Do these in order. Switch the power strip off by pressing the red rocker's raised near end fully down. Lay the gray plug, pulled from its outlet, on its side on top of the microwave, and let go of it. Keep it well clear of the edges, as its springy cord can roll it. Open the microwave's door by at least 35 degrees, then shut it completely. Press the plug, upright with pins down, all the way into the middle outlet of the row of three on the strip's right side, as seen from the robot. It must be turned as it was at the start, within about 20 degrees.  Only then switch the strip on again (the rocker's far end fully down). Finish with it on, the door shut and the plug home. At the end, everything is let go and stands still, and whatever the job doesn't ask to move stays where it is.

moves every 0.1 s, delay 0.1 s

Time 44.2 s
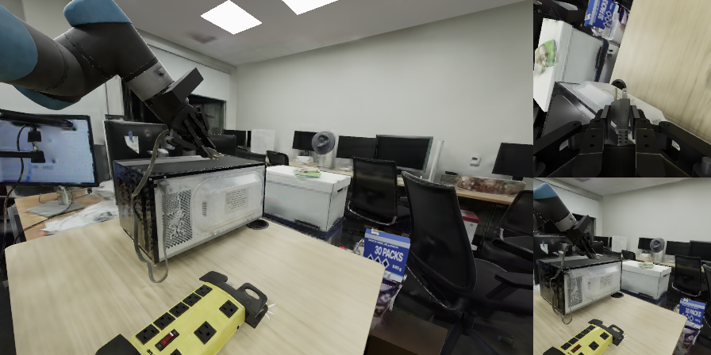C513 R465515377545575549474564427021

R513527443519528523490
R511529443519528523490
R511530443519528523490
R511530443519528523490
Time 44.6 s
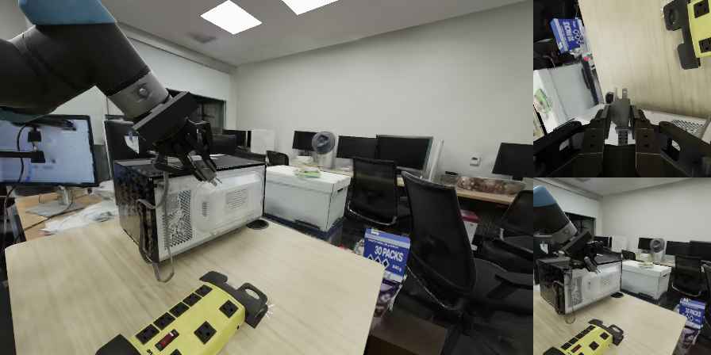C513 R470525357541575552434563459021

R511530444519528523490
R511530444519528524490
R511531444519527524490
R512537448519527523490
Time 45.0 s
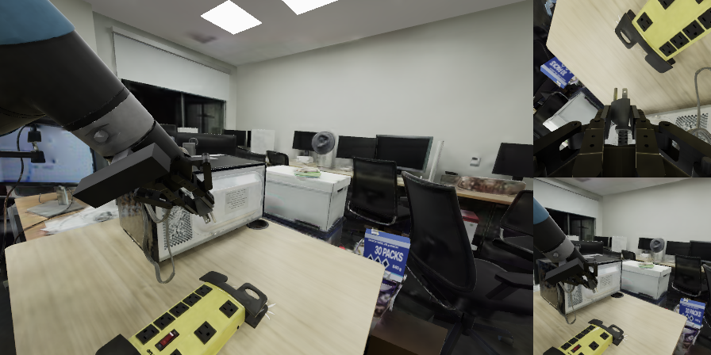C513 R474536337537574556411545500021

R512542453518528523490
R512548465517527522490
R511550474517525522490
R510546485515521518490
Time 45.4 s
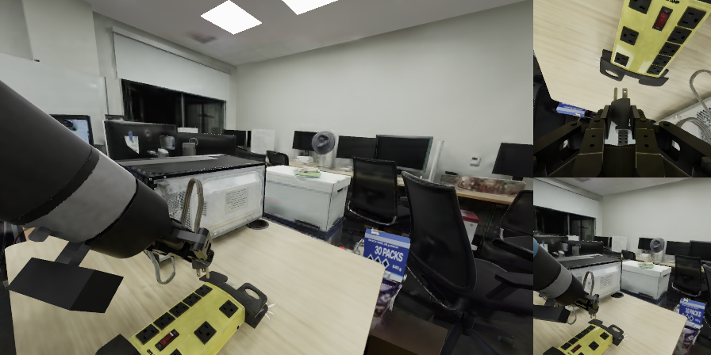C513 R478552321536572560408514537021

R508540490513519515490
R506528495508513510490
R504521496506510508490
R503510497503505504490
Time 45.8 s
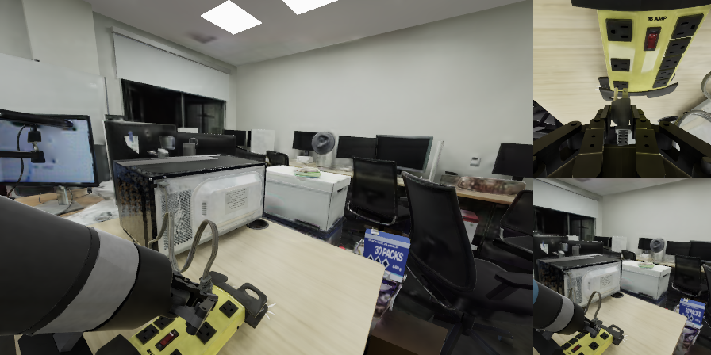C513 R481565318536569562418492556021

R502505498502503502490
R501501498
hold
R501500498
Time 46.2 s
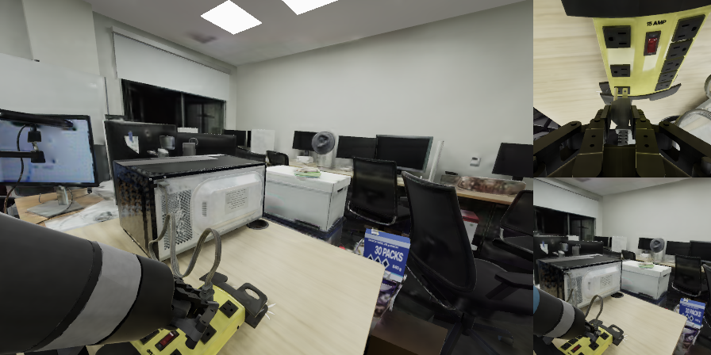C513 R481567318536569563420489559021

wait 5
R500504500
R500508501
R500508501
R499507501
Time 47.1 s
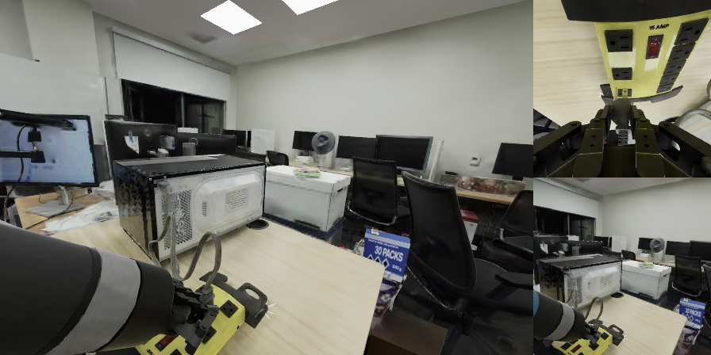C513 R482569318537569563420489559021

R498508501500499499490
R498509502
R499508502
R499507501
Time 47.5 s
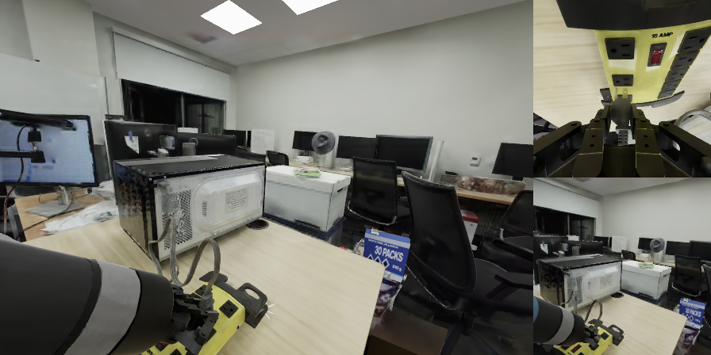C513 R481572318537568563420489559021

R498507501
R498507502
R498505502
R499505502
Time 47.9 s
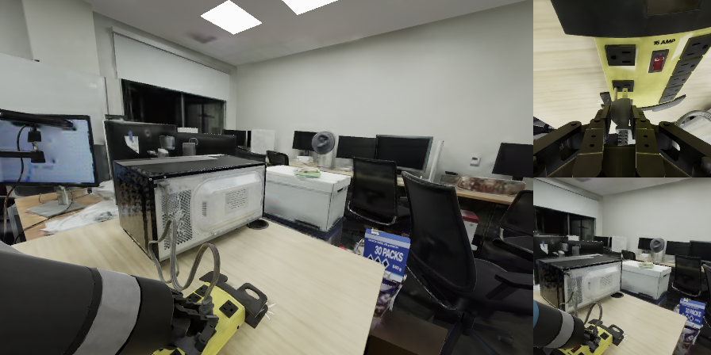C513 R481574318537568563420489559021

R498503502
R499503501
R499501501
R499501501
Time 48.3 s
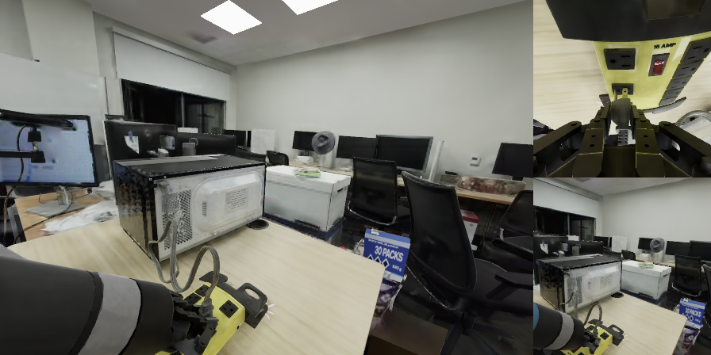C513 R481575318537568563420489559021

hold
R499501501
hold
R500502501
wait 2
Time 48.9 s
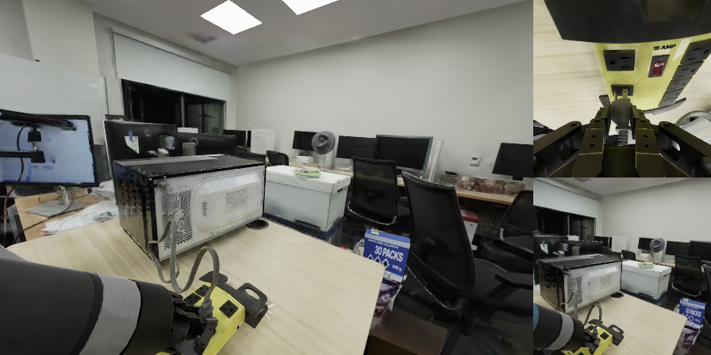C513 R481575318537568563420489559021

R499501500
R499502500
hold
hold
R500502500
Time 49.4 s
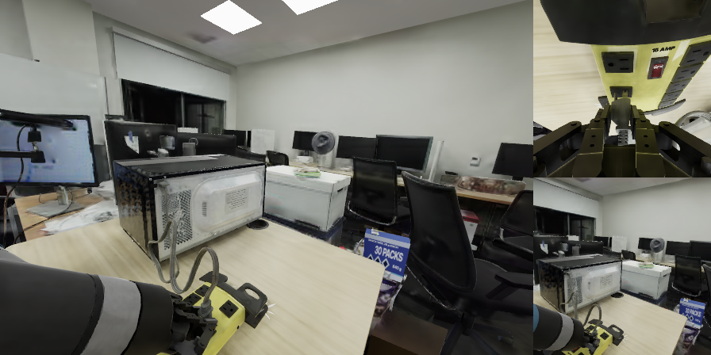C513 R481576318537568563420489558021

R500503500
R500502500
R500502500
R500502500
R500502500
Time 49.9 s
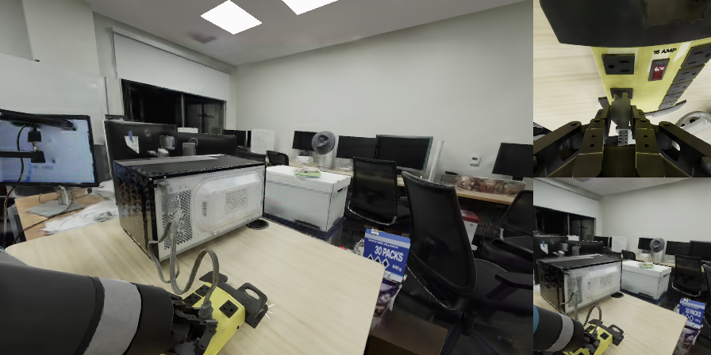C513 R481577318537568563420489558021

R500502500
R500503500
R500503500
R500502500
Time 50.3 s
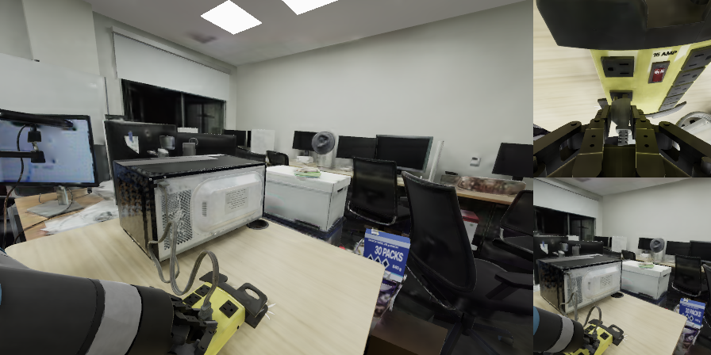C513 R481577319537568563420489558021

R500503500
R500503500
R500503500
R501505500
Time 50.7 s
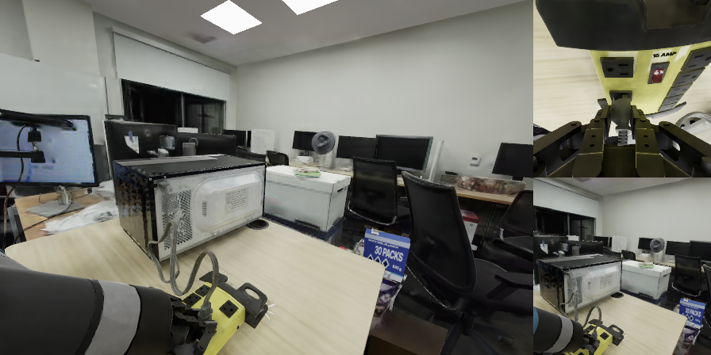C513 R481578319537568563419489558021

R500500500
R500500500500500500490
R499489499
R500489498
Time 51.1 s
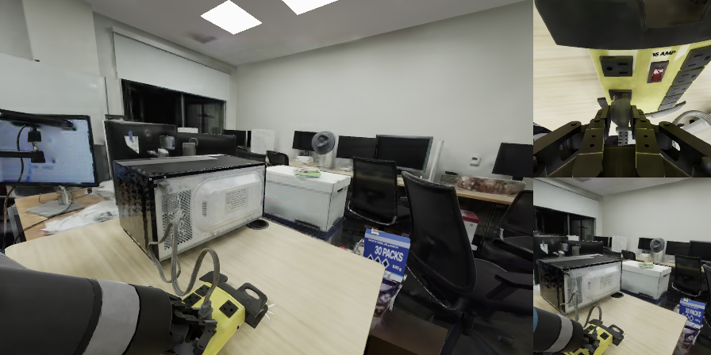C513 R480577319537568563419490558021

R500491498
R500496499
hold
hold
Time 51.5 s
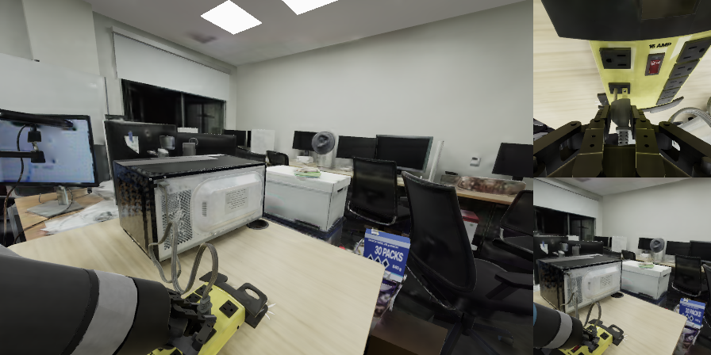C513 R480574318537568563419490558021

hold
hold
R500500500
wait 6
R500500499502500500490
R501501498504500500490
R501502499504500500490
R501503500
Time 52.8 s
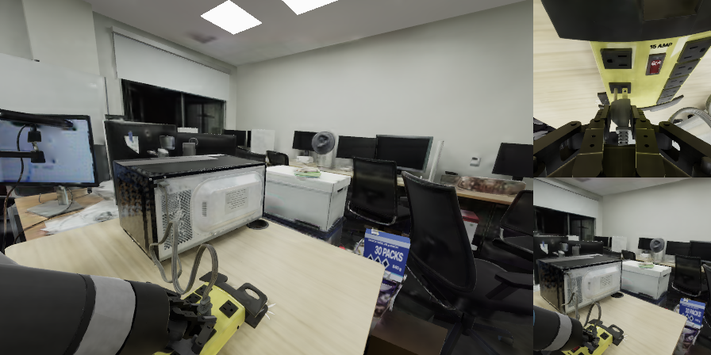C513 R480574318537566565419488558021

R500502500
hold
R500501500
hold
R500502500
hold
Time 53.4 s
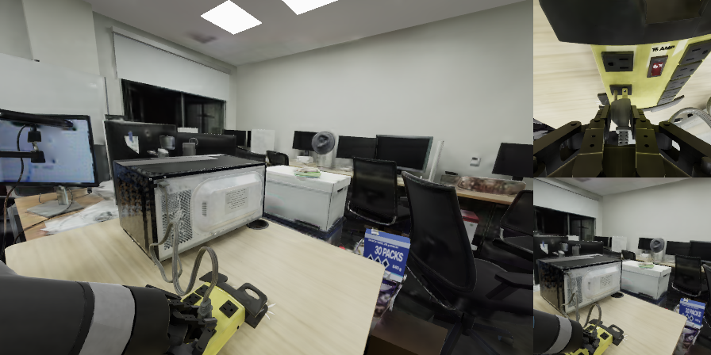C513 R481575318537566566419488558021

hold
R500501500
hold
R500502500
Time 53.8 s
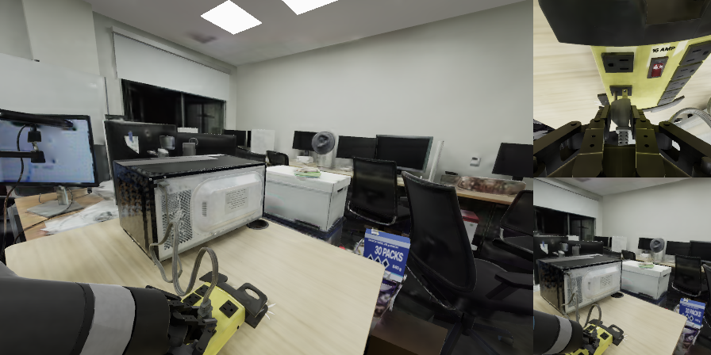C513 R481576318537565566419488558021

hold
hold
R499502500
R499503500
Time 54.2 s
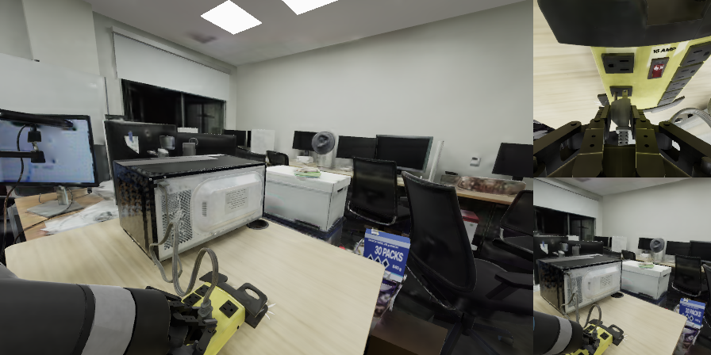C513 R481576318537565566419488558021

R499504500
R499504500
R499504500
R499504500
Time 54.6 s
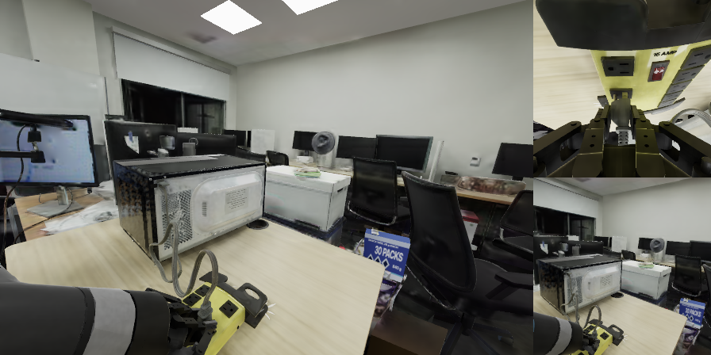C513 R481577318537565566419488558021

R499504500
R499504500
R499503500
R499503500
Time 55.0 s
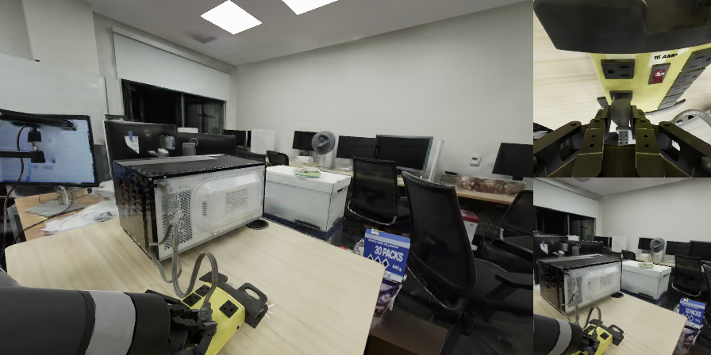C513 R481577318538565566419488558021

R499503500
R499504500
R499504500
R499504500
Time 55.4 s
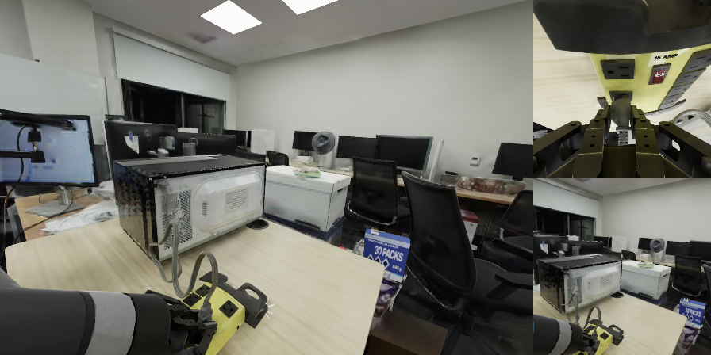C513 R481578318538565566419488558021

R499504500
R499504500
R499504500
R499504500
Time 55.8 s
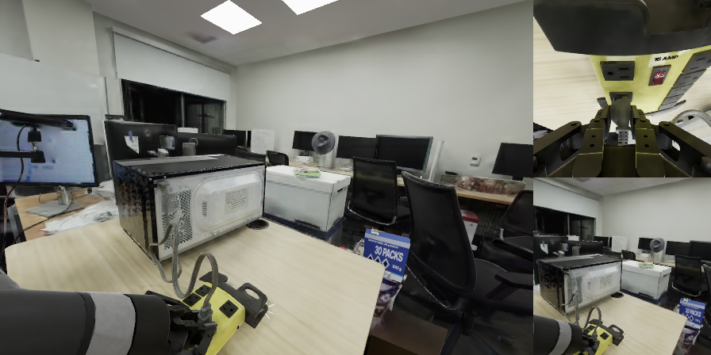C513 R481578318538565566419488558021

R499502500
hold
hold
R500500500500500500514
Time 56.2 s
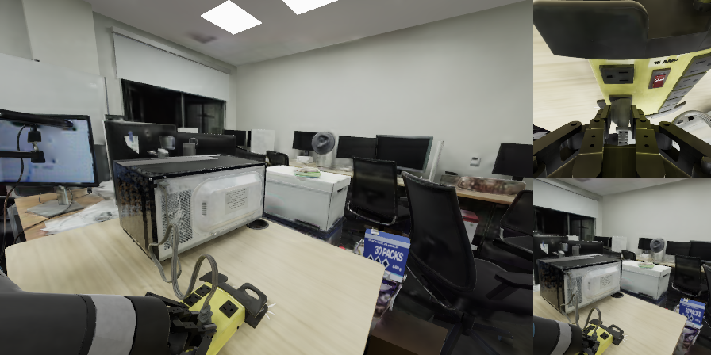C513 R480579318537565566419488558021

R500500500500500500514
R500500500500500500514
R500500500499500500508
hold
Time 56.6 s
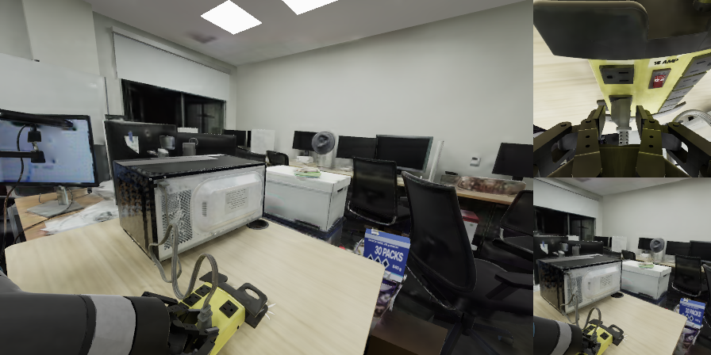C513 R480579318537565566419487558035

hold
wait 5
R499500499
R498499497
R495496492
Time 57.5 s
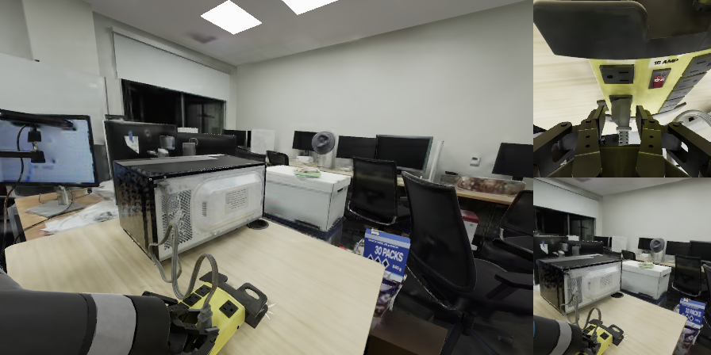C513 R480579318537566566419488558035

R493494487
R490492482
R489491481500500499500
R485492490497499498500
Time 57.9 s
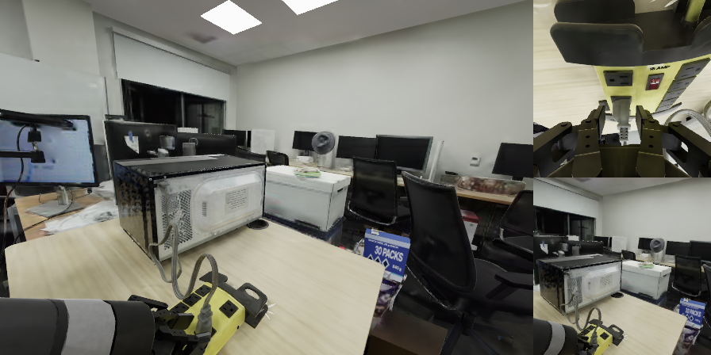C513 R478577314537566566419488558035

R482494500495498497500
R482497510493497497465
R483498513493497497465
R487499513494498497466
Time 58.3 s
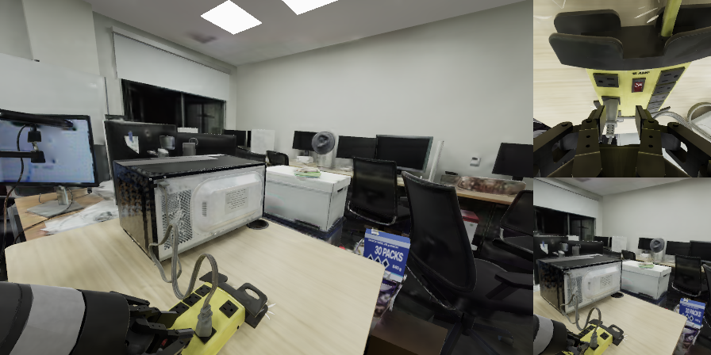C513 R472574314538568562418494556026

R489500510495498497481
R494500506497499498500
R496500504
hold
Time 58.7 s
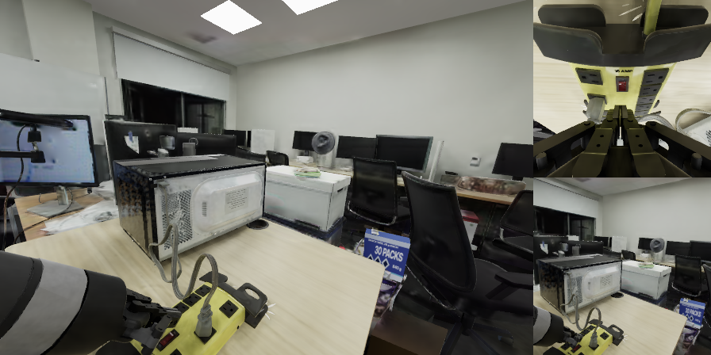C513 R468574317539571559416500555001

hold
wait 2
R500503500
R500505500
R499507499
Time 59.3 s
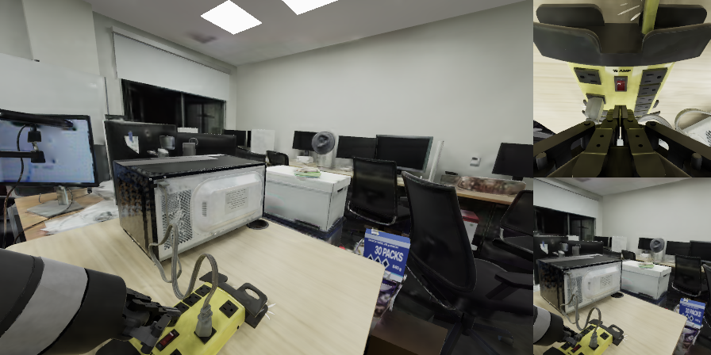C513 R468575318539571559416500555001

R499506500
R499506499
R500505499
R500504499
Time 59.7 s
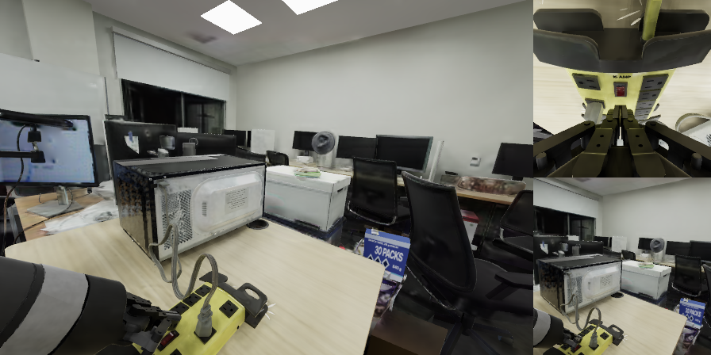C513 R468576318539571559416501555001

R500504499
R499504499
R499504499
R499504498
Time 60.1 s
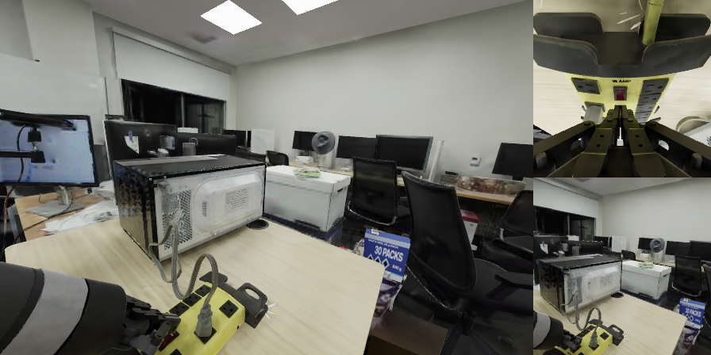C513 R468578317539571559416501555001

R500504498
R499503498
R500502498
R500502498
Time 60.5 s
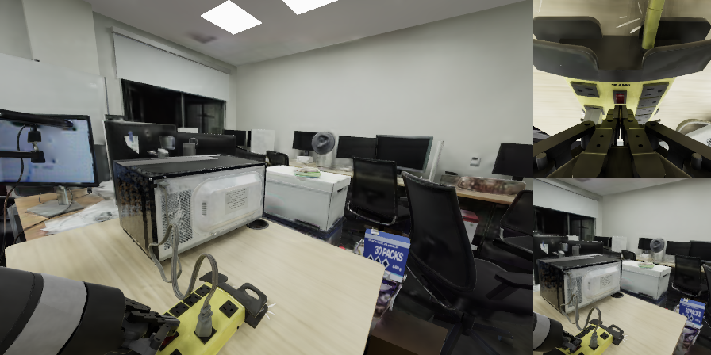C513 R467579317539571559416501554001

R500502498
R500501498
R500501499
R500501499
R500502499
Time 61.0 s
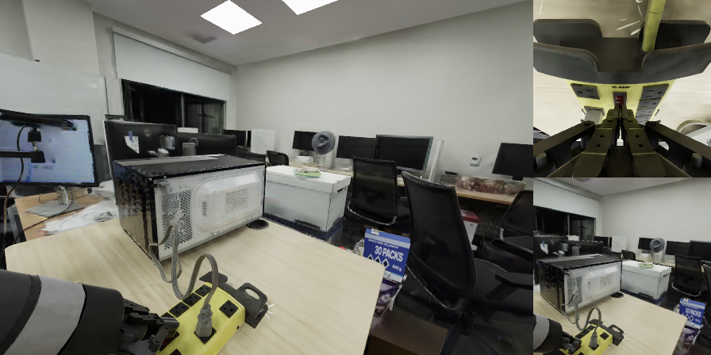C513 R467579317539571559416500555001

hold
hold
hold
hold
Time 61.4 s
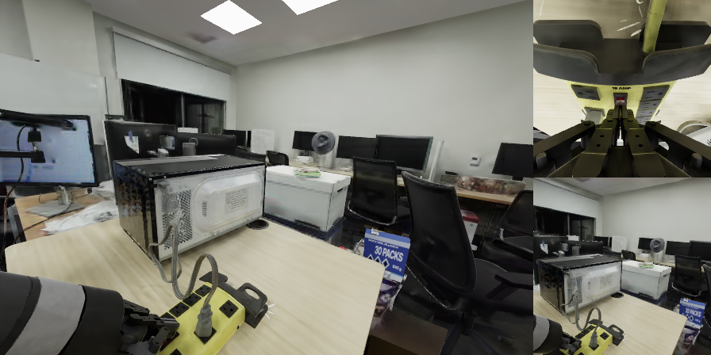C513 R467579317539571559416500555001

R499500499
R499499499
R499497499
R500496500
R500497500
hold
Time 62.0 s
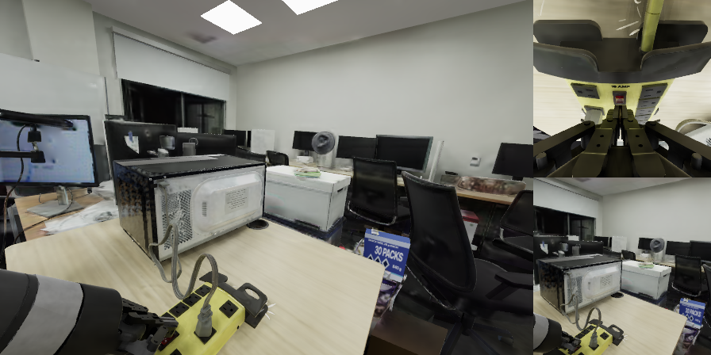C513 R467578317539571559416500555001

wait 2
R501497500
R501496500
R500486498
R499478497
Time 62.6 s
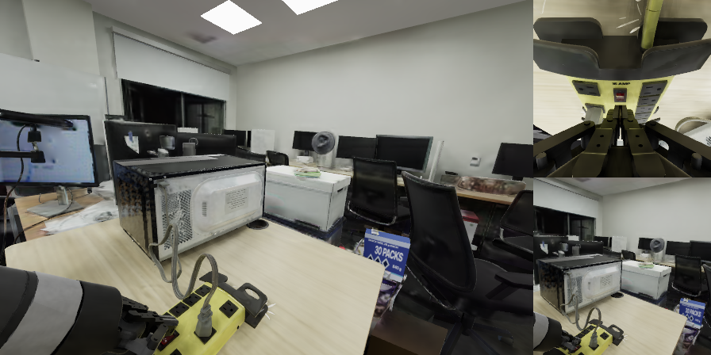C513 R467577317539571559416500555001

R496466492500500500540
R493463488500500500540
R491460483500500499540
R491460482500500499540
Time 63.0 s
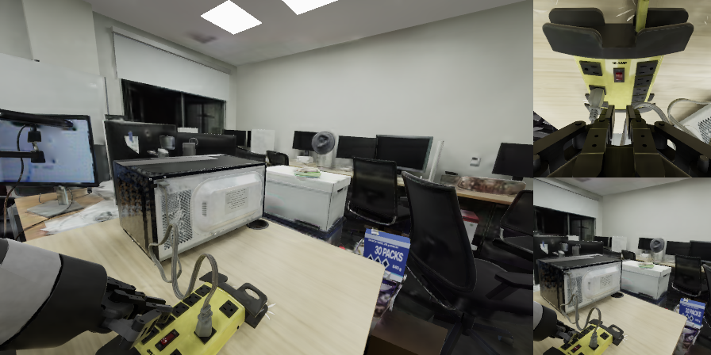C513 R465566314538571559416499555021

R491461483500500499540
R491462484500500500540
R493469487500500500534
R495475488499500500521
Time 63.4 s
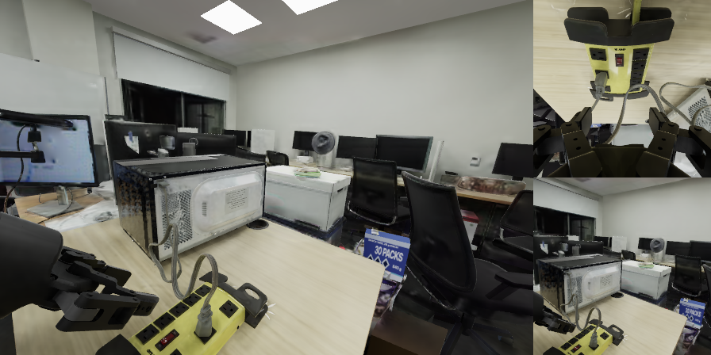C513 R461553308538571560416499555070

R497486493499500499509
R499491495
R500497498
R500498499
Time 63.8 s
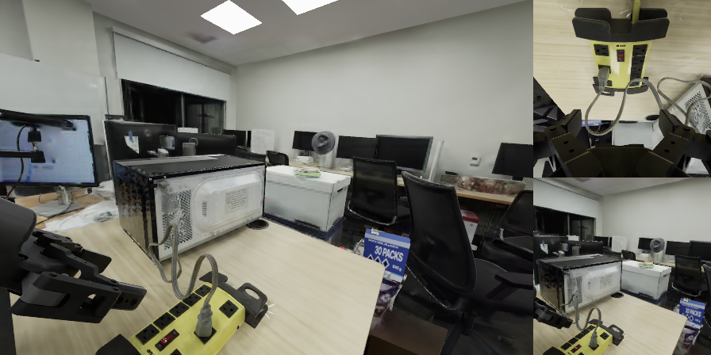C513 R460548306539571559416500555085

hold
hold
hold
hold
